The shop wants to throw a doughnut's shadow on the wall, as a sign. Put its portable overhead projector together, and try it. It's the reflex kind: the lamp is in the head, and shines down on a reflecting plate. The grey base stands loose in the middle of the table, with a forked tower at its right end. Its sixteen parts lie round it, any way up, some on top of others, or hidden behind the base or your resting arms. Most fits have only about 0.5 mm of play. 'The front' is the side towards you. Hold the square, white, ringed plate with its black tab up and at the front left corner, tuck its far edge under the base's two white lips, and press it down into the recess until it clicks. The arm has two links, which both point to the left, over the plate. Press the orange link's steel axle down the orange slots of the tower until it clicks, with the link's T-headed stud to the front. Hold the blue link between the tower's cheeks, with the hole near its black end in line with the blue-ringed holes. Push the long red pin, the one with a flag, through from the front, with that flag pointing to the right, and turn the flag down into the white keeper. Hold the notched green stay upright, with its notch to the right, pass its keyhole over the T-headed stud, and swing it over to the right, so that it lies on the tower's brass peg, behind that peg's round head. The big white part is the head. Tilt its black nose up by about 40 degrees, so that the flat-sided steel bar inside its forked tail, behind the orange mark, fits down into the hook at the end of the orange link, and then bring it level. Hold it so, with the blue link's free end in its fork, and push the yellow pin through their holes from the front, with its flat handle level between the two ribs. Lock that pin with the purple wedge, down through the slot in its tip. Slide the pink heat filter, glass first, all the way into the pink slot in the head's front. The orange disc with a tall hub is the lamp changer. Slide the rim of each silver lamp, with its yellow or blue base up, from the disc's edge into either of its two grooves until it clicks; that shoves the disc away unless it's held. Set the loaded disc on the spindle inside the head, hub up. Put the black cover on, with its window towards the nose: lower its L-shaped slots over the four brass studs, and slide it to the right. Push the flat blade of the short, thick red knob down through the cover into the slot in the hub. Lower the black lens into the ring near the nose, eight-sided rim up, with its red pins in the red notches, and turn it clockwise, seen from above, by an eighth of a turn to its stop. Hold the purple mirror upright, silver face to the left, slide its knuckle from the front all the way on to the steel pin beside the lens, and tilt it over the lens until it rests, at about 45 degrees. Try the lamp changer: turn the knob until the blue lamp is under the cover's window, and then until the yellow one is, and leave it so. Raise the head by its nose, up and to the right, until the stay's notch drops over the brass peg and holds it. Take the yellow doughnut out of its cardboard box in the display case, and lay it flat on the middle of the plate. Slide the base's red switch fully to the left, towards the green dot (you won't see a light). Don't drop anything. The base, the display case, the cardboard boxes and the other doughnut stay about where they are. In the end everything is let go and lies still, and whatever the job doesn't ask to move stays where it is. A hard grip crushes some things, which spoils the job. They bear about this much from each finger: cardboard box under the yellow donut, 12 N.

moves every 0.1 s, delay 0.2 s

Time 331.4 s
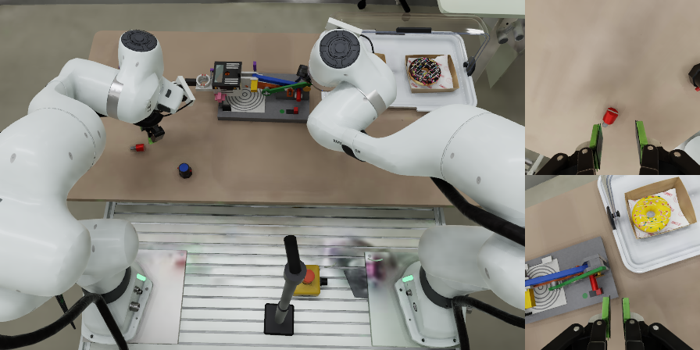C565 R537718413505589545594511467017e592628285 L419745393478597497550508414042e412628289

R534498490500505503500 L497505500495515509500
R534498490499504503500 L496505501495515509500
R532497491499504503500 L498504501495513508500
R526498492499504503500 L498503500495511507500
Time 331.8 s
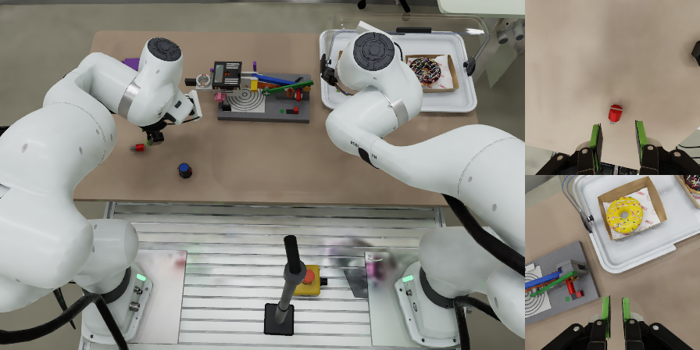C565 R549718409505590544591514460017e594630276 L418747393466594497531508405042e413628292

R520498493500503502500 L498502501496509506500
R511499495 L499501501498505504500
R509499497 L499501500498504503500
R509499497500501501500 L499501500498504503500
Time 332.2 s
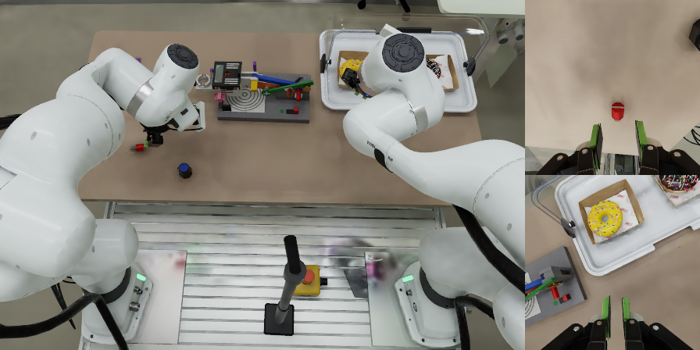C565 R560717406505590543588516456017e597632269 L417749393456590497516504401042e413627296

R513499497 L500501501498505503500
R510499496500502501500 L499501501499504502500
R507500497 L499500500499503502500
R507500498 L499501500498503502500
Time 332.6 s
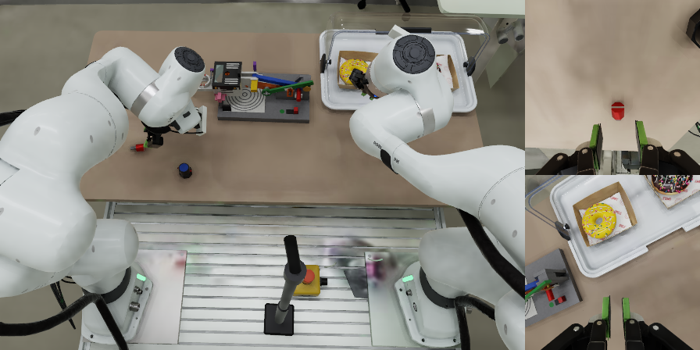C565 R563716405504590543588517455017e597633267 L417749393453588497511502401042e414627298

R508499498 L500501500498503502500
R508499497500501501500 L500501501499503502500
R505499498
R502500499
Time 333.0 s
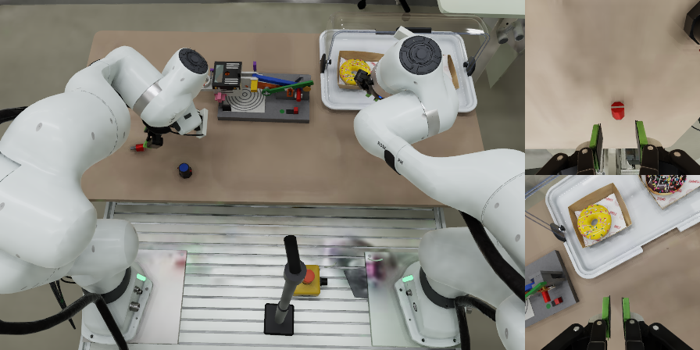C565 R566716404505591542587517453017e598634266 L417749393450587497506500400042e414627299

hold
hold
L493509500
L489517499
L488521499500499500500
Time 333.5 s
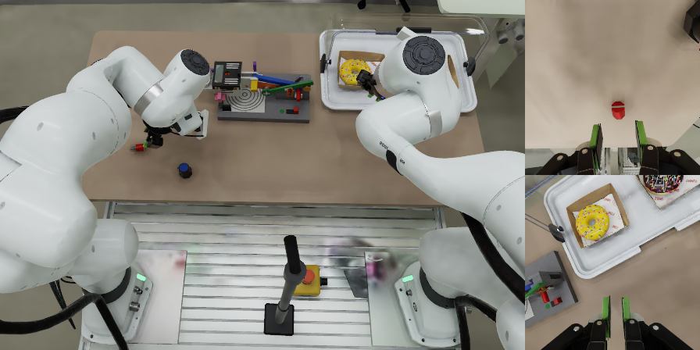C565 R566716404504591542587518453017e598634265 L416750392450586497505500400042e414627300

L494511501
L496506502
L496507501
L494510500
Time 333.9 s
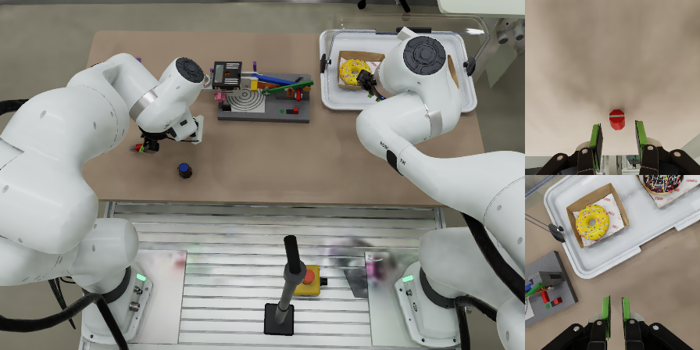C565 R566716404504591542587518453017e598634265 L413756392450586497506500400042e413627304

L495509501
L496506501
L497507500
L497508500
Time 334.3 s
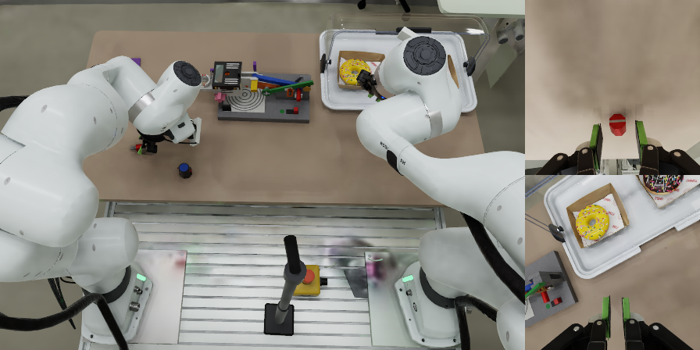C565 R566716404504591542587518453017e598634265 L411759392450586497507500400042e413627306

L497507501
L498503501
hold
hold
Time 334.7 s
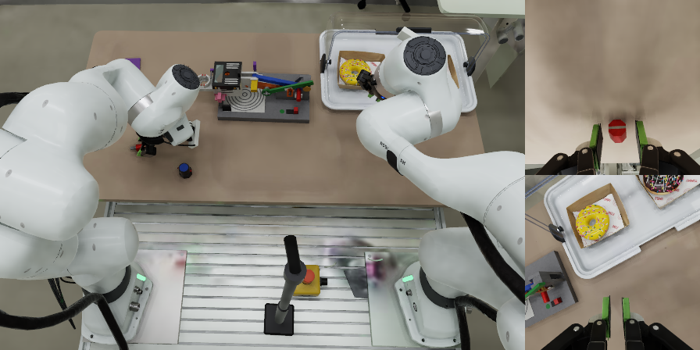C565 R566716404504591542587518453017e598634265 L410761392450586497507500400042e413627307

hold
L500500501500500500460
L500500500500500500460
L500500500500500500460
L500500500500500500470
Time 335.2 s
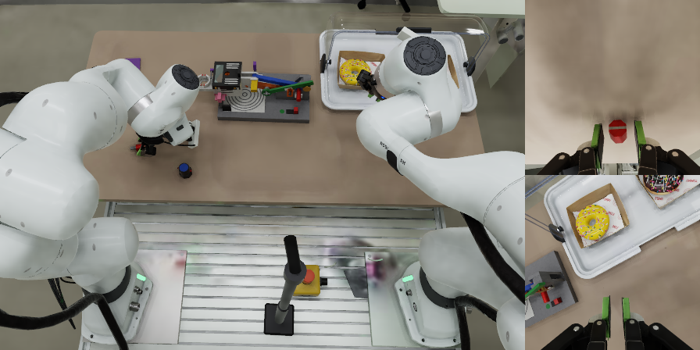C565 R566716404504591542587518453017e598634265 L410761392450586497507500400035e413627307

L500500500500500500479
L500500500500500500480
L500500500500500500480
L500492500500500500480
